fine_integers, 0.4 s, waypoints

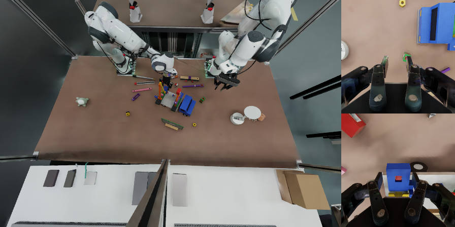R 282 -35 81, 24 -10 -97, 41 91 0, 60. L 451 368 365, 19 -8 -98, -42 -91 0, 32. Camera 877 25 1053, -31 0 -95, -2 100 0
28226,-3517,8080,6123,28196,-762,6011,45148,36783,36525,30148,-6603,3114,3205

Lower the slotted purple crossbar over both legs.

28138,-3504,8042,6061,28217,-768,5919,45154,36771,36513,30147,-6604,3117,3204
